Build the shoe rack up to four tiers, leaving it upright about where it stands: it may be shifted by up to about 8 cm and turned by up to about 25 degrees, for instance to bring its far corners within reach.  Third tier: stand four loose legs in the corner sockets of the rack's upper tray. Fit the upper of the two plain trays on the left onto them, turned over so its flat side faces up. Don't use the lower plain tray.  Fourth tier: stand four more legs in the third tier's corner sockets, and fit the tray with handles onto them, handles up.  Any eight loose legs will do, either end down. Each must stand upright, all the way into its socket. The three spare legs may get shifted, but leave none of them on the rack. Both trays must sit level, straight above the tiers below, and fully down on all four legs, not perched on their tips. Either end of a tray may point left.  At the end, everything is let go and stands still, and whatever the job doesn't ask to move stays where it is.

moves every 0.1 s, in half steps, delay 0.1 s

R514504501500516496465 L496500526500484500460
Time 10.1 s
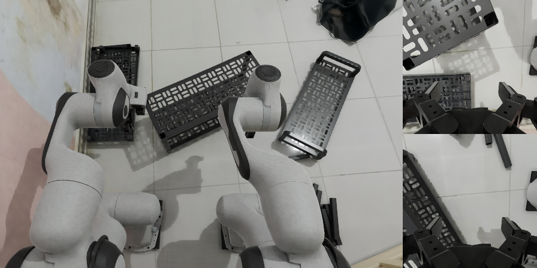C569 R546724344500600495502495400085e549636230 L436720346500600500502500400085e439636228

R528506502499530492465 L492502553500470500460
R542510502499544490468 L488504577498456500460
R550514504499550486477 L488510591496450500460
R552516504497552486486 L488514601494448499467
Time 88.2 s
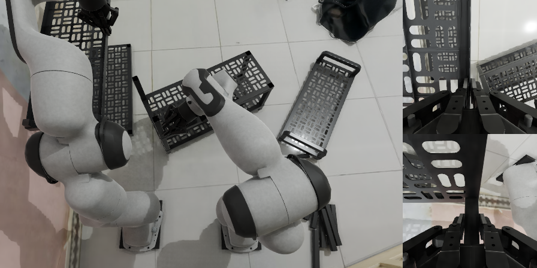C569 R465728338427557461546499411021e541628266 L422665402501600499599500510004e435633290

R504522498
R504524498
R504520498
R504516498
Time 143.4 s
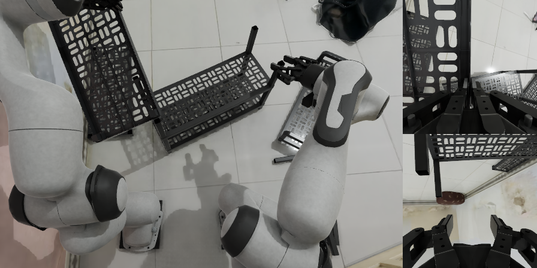C569 R563670381436538567424484437055e539633239 L444631395519588544589465531004e438628260

R424434452493480517500 L567452460530474473496
R435440461493482515500 L559460465526476474496
R439440467493482515500 L555466467526478474496
R440440473491482515500 L556466469526478476496
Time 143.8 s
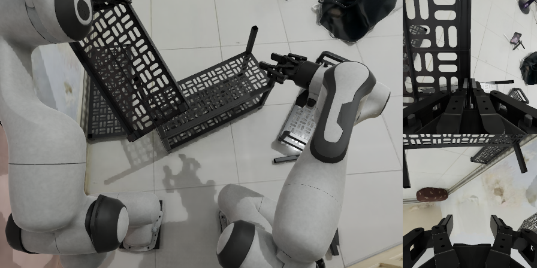C569 R551660374426533559433475430055e538635233 L453622391522578559581452534004e440629248

R440438477491482515500 L554466469526478476496
R438434481491482517500 L554464469524478476496
R437432485491482517500 L553462467524478476496
R437432489491484517500 L550462470524478476496
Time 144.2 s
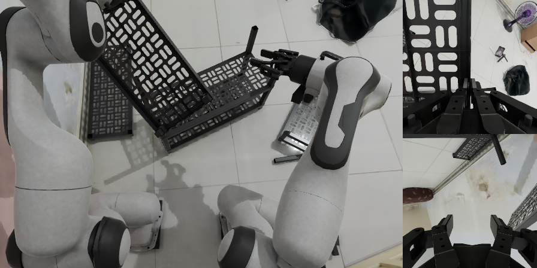C569 R541650370418529550443467425055e540636231 L461614388523567570573440533004e442631240

R435434493491484517500 L534476477519482482496
R432434498491484517500 L517492485511488487496
R430438502489482515500 L503504492505492490496
R428440508489482515500 L498508498503494492496
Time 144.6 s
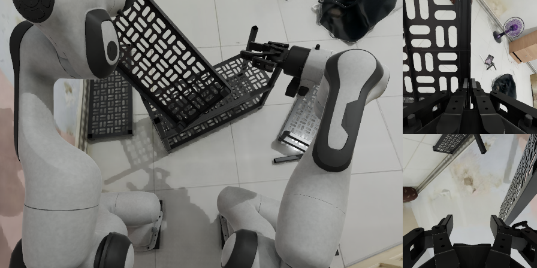C569 R530639368412522542453460421055e542635231 L465611385523561576568434532004e443633235

R427442514487482513500 L498506500501494492496
R427446520487482513500 L502504500501496492496
R424450524487482513500 L504502498501496494496
R420452527487482513500 L504500496
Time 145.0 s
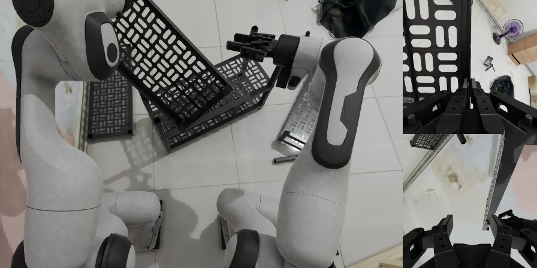C569 R519629367407517533463453420055e543634233 L465612386523560577566432533004e444634234

R420454527487482511500 L504500496
R422462527487484509500
R428470526489486509500
R438478525491490507500
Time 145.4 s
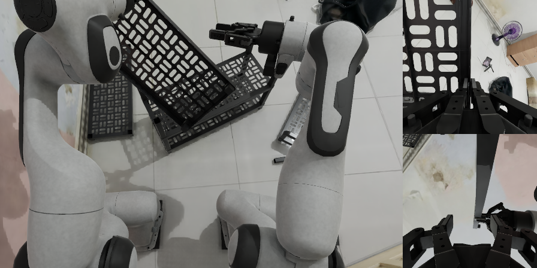C569 R507622368404512524473447419055e545633237 L465612385523559577565432534004e445634233

R448484526490492505500
R464490525492496503500
R470496527
R474500526
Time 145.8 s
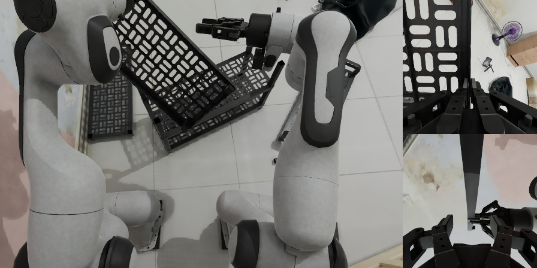C569 R500619369402511519478444420055e545632239 L465612385523559577565432534004e445634233

R476504526
R476506528
R476506528
R476506528
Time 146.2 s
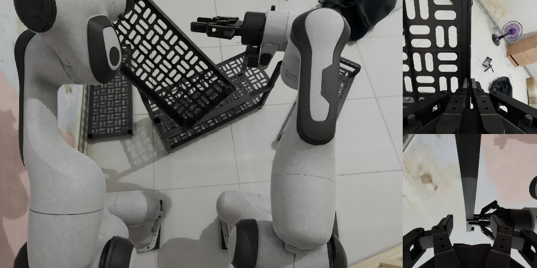C569 R497619369402511518479444420055e545632240 L465612385523559577565432534004e445634233

R476506528498502500500
R482506526
R488504525
R494504525
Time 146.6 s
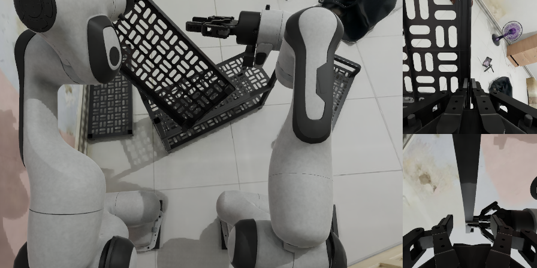C569 R494619370402510518480443420055e545632240 L465612385523559577565432534004e445634233

R496504524
R496504524
R496506524
R496506520
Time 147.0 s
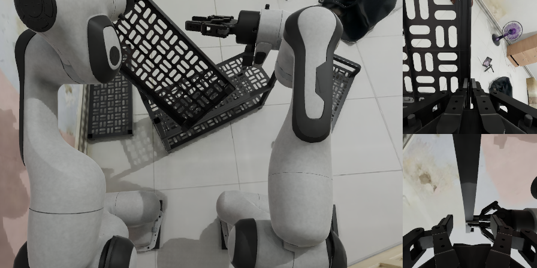C569 R494620371402510519479443420055e545631241 L465612385523559577565432534004e445634233

R497504514
R499502508
hold
hold
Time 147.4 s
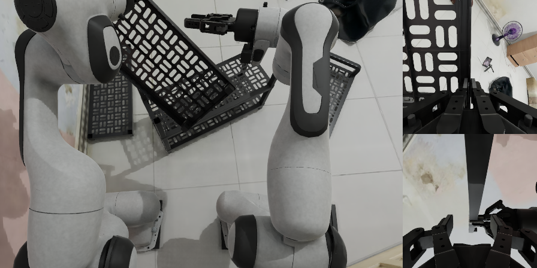C569 R494620373402511519478443421055e545631243 L465612385523559577565432534004e445634233

hold
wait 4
R474502502
R452504508
R443506509
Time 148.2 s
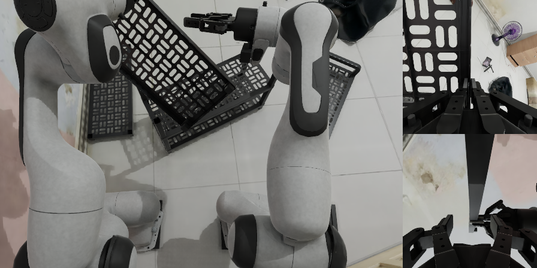C569 R492620373402511519478443421055e545631243 L465612385523559577565431534004e445634233

R443506509
R451506510
R461506509
R471504510
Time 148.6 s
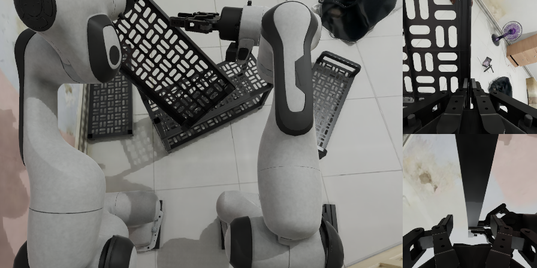C569 R483621374403511520478443421055e543631243 L465611385523559577565431534004e445634233

R477502510
R479502510
R479502508
R479502508
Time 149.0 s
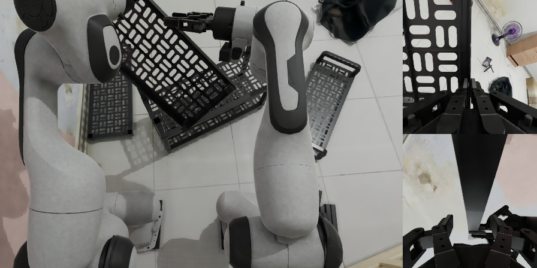C569 R480621375403511520478443421055e543631244 L465611385523559577565431534004e445634233

R477500508
R481500508
R487500507
R493500507
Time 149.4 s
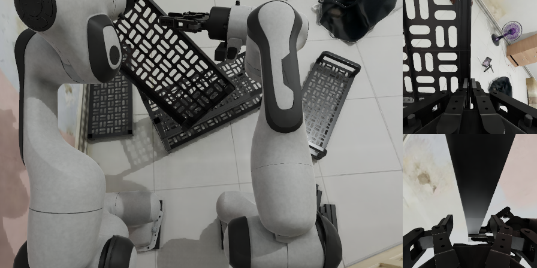C569 R478622375403511520478443421055e543631244 L465611385523559577565431533004e445634233

R495498506
R497498506
R496498504500498500460
R498500502500498500460
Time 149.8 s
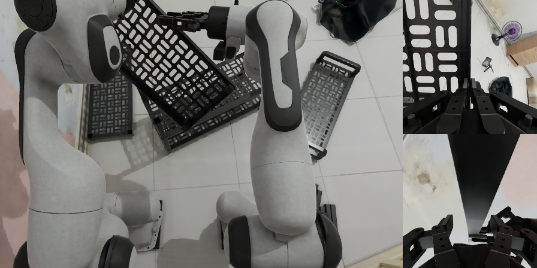C569 R477622376403511519478443421051e543631245 L465611385523559577565432533004e445634233

R500500502500498500460
R502500500500500500460
R502500498500500500466
R504500498500500500475
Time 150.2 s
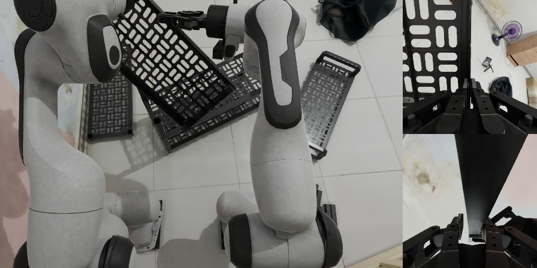C569 R477622377402511519478442421017e543630245 L465611385523559577565431533004e445634233

R502500496500500500483
R502500496500500500483
R502500496500500500483
R502500496
R502500496
R502500496
R502500496
R502500496
R502500496
R502500496
R502500496
R502500496
R502500496
R502500496
hold
L500500500
L500498498500500498496
L500498498500500498526
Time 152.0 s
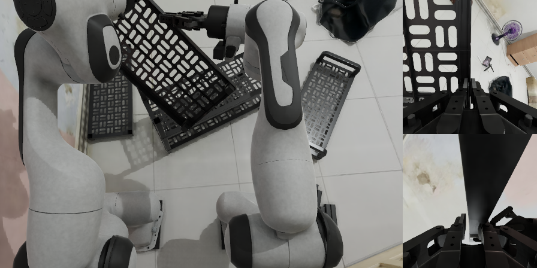C569 R477622376402511519478442421017e543631245 L465611385523560577565432533004e445634233

L500498498500500498526
L500498500500500498524
L502498500500500500515
L504498500500502500506
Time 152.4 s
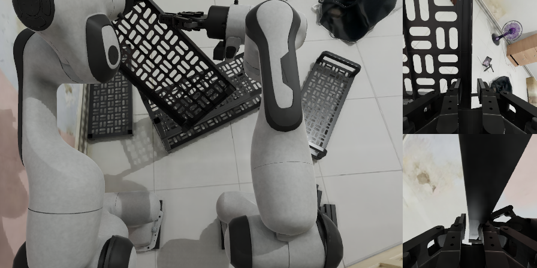C569 R477621375403511519478443421017e543631245 L465611385523560577565432534030e445634233

R498502504 L504498500
R498502504 L504498500
R498500504 L504498500
R498500504
R498500504
R498500504
R498500504
R498498504 L495486482
R498498504 L489470463
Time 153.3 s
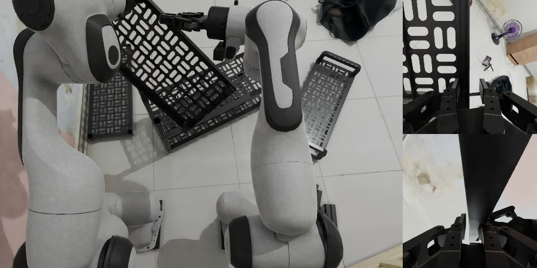C569 R477622376403511519478443421017e543631245 L465611384524560577565432533030e444634232

R498496502 L473466438496502504500
R498496502 L459470419493506509500
R498496502 L453478416493508511500
R506484500512498499490 L447490416491512515500
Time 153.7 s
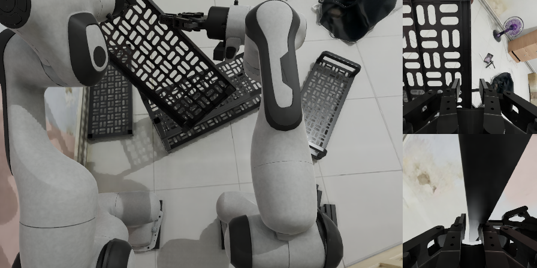C569 R477622376403511519478442421017e543631245 L461606375525563574568434533030e444635230

R514472499522498496490 L443500420488514519500
R522462500530498496490 L439508421486514521500
R530458500536498495490 L435510423486514523500
R534460499538498493490 L433510421486514525500
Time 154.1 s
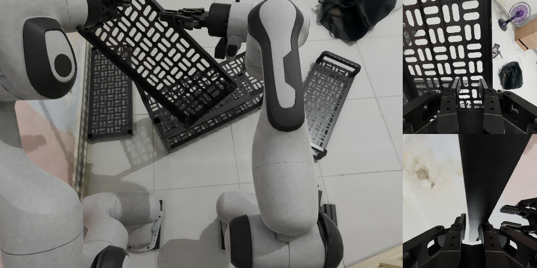C569 R479617375402510519478451416017e544631245 L453606363526570567576442530030e441637226

R534464499540498493490 L433510421486514527500
R532470499541498491490 L433508419484514527500
R532476499541498491490 L435508419484514527500
R530480500539498491490 L437508423486512527500
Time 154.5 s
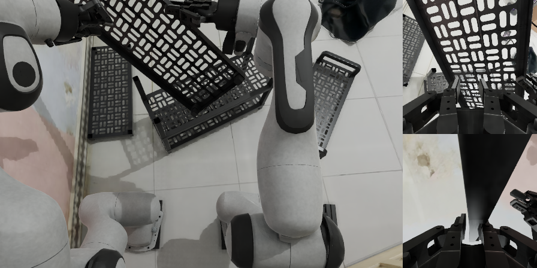C569 R483612375402508520478467408017e544631245 L444608351524577558585454526030e439637225

R532484497539498491490 L439508421486512527500
R534488497541498491490 L441508419484514527500
R532490497539498491490 L445506422484512527500
R532494497541498491490 L447506420484514527500
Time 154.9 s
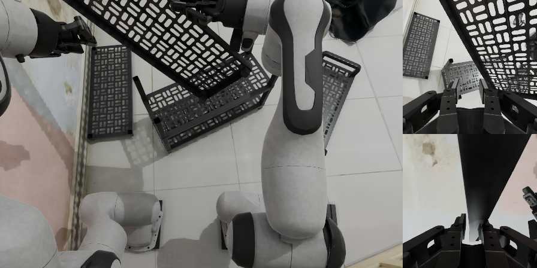C569 R487609375402507520479485403017e544631245 L437609339520584550592466521030e437638224

R532498497541498491490 L449506416484514527500
R530500498539500491490 L454506424486512527500
R532508497541500491490 L453504420484512527500
R534514495541500491490 L455504415484514529500
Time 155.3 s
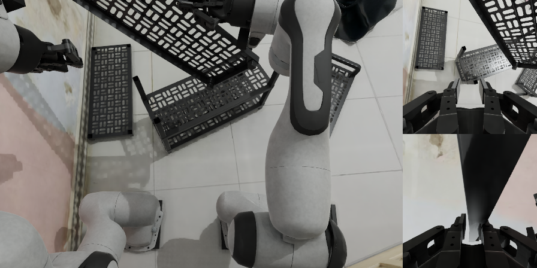C569 R491608375402506521480506402017e545630245 L431610325513591539597480512030e436638223

R532518493539500491490 L457504421486512527500
R532524493539498491490 L455504419486514527500
R533530491541498491490 L455504415484514527500
R531530491539500491490 L457504421486512525500
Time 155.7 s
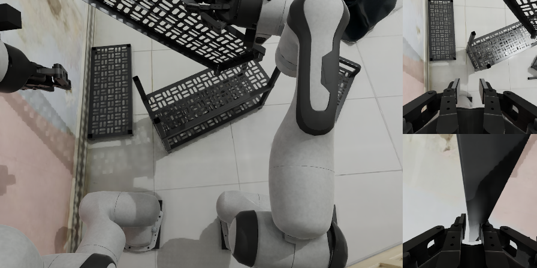C569 R495609375402505521481522404017e545630245 L427611314507595532600491504030e435639222

R535542491544500492490 L468502449492506519500
R537552489549500490490 L478500472497500514500
R541564487553498490490 L483500489499496510500
R543570484555498489490 L486502495499494508500
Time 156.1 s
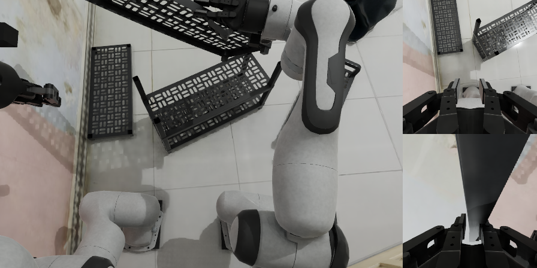C569 R499614375402504520483542411017e546630245 L425611308503596528600497499030e434639221

R545580482557498491490 L488500497499494508500
R543588480557498491490 L488500497501494508500
R543596480557500491490 L490500499500494506500
R540600479555500491490 L496500498
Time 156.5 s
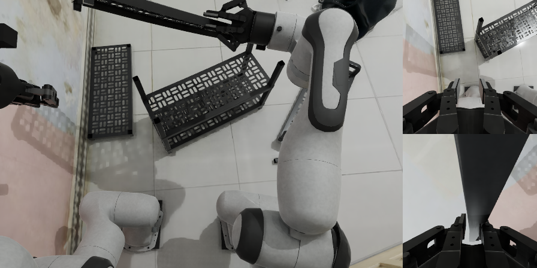C569 R506625375402502520486565425017e547630245 L423611308501596528600499501030e434639221

R528576480542500493490
R526576480542498493490
R526578480544498492490
R525572482540498493490
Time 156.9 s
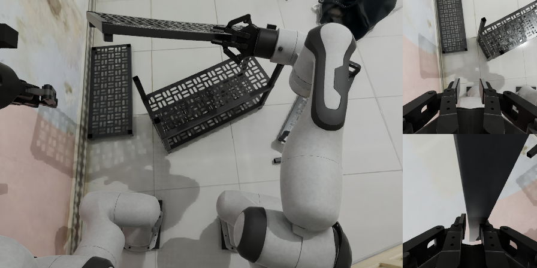C569 R510636374402501519489579440017e548630245 L423611308499596528600500501030e434639221

R527582484540498493490
R529588486540498493490
R527586486538498493490
R527592486540498495490
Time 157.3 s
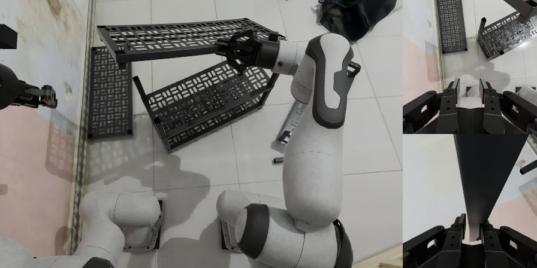C569 R514647373402501519492588454017e548630246 L423611307499596528600500502030e434639221

R529594486542498495490
R527592486540498495490
R527594486540498495490
R527596484542496495490
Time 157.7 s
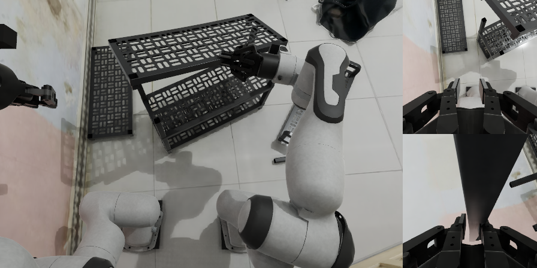C569 R518660373402500519494595470017e550629250 L423611307499596528600500502030e434639221

R525596484542496495490
R525596484540496495490
R523588486536496495490
R519578484532496495490
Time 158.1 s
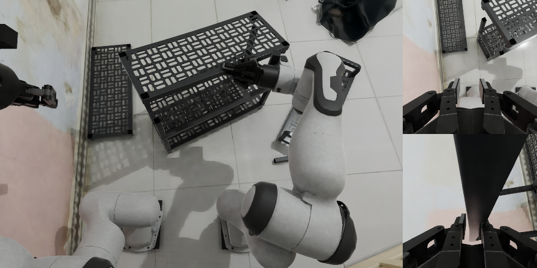C569 R522674372402499518497599487017e551629256 L423611308499596528600500502030e434639221

R515564485528496496490
R511544485522498496490
R507536483516498499490
R503530484512498499490
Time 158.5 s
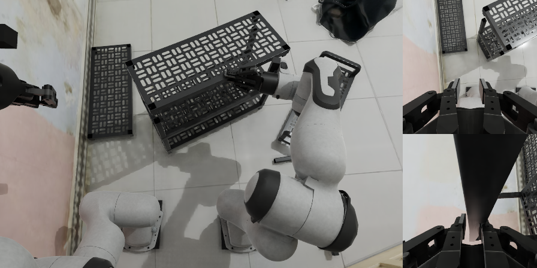C569 R524682373402499517499600496017e553628261 L423611308499596528600500502030e434639221

R501528482510496499490
R501528482510496499490
R501526482510496499490
R502526482508498499490
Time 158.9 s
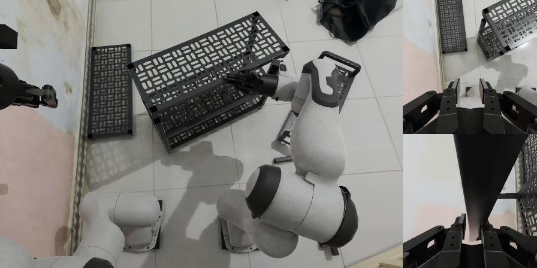C569 R524685373401499517499600498017e553628263 L423611308499596528600500502030e434640221

R502526482508498499490
R502522482508498499490
R501516482508498499490
R501510482508498499490
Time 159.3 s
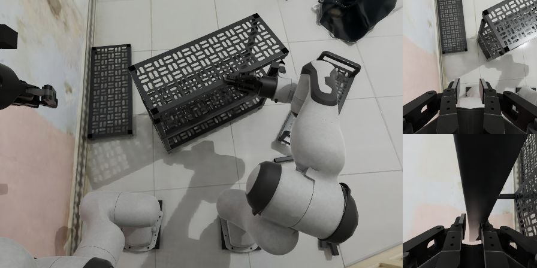C569 R524688373401499517499600499017e553628264 L423611308499596528600500502030e434640221

R501508482506498500490
R501506482506498500490
R501506482506498500490
R499504484
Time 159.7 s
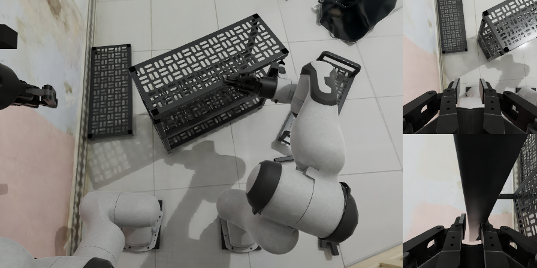C569 R524689372401499516499600500017e553628265 L423611308499596528600500502030e434640221

R499502488
R499498492
R498496494
R498496496
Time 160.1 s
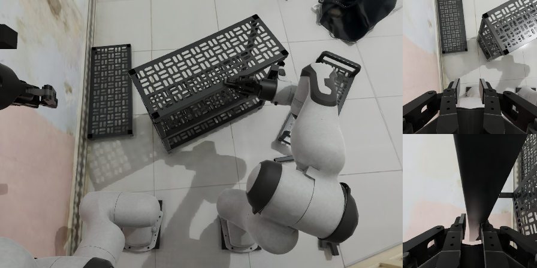C569 R524689371401499516499600501017e553628265 L423611308499596528600500502030e434640221

R498496498
hold
hold
hold
